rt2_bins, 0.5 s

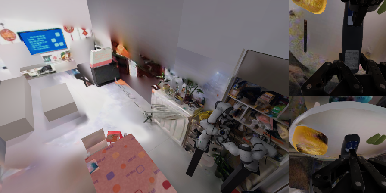R 284 82 30, 67 -12 -73, 19 98 1, 0. L 367 65 12, 1 3 -100, 18 98 3, 42. Camera -1488 495 1805, 70 38 -61, 48 -88 0

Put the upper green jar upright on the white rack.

0 107 105 160 130 138 126 254 128 128 134 128 128 128 251
